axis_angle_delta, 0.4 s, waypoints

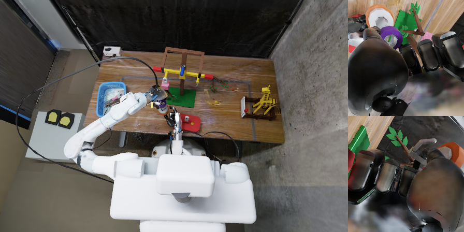R 425 118 150, 58 81 9, -81 58 1, 11, tips -23 -151 235, -24 -169 236, -7 -144 142, 13 -145 137, 32 -150 128. L 410 135 284, 5 7 -100, 89 -45 1, 48, tips -38 140 234, -38 201 235, -12 152 144, 5 158 133, 24 163 123. Camera -47 28 1254, 36 2 -93, 6 -100 0

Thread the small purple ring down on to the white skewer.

right gripper: 0.0; thumb: 0.0 0.0 0.0; index: 0.0 0.0 0.0
left position: 0.0 0.0 -1.4; rotation: -0.60 0.77 0.23 0.3; gripper: 0.0
